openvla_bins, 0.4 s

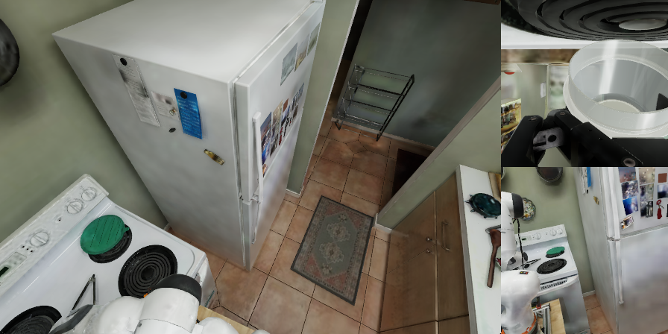R -635 742 681, -59 75 -30, 79 47 -38, 80. Camera 1056, 1 -64 -77

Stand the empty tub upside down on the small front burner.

138 117 135 129 127 128 255
